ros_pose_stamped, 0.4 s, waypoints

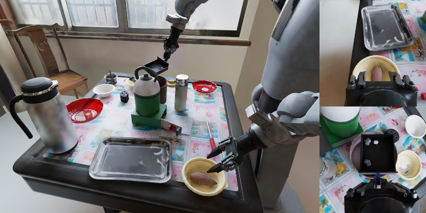R 517 -298 233, 32 6 -94, 80 -56 23, 9. L 266 273 106, 62 0 -79, 0 -100 0, 56. Camera 352 675 599, 16 -81 -57, -98 -20 0
right_pose: {position: {x: 0.5175, y: -0.2980, z: 0.2331}, orientation: {x: 0.868, y: 0.467, z: 0.159, w: 0.050}}
right_gripper: {position: 0.0090}
left_pose: {position: {x: 0.2657, y: 0.2728, z: 0.1059}, orientation: {x: -0.946, y: 0.000, z: -0.325, w: 0.001}}
left_gripper: {position: 0.0557}

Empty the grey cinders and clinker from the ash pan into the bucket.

right_pose: {position: {x: 0.5734, y: -0.3239, z: 0.2345}, orientation: {x: 0.731, y: 0.627, z: 0.197, w: 0.181}}
right_gripper: {position: 0.0000}
left_pose: {position: {x: 0.2656, y: 0.2730, z: 0.1058}, orientation: {x: -0.946, y: 0.000, z: -0.325, w: 0.000}}
left_gripper: {position: 0.0558}
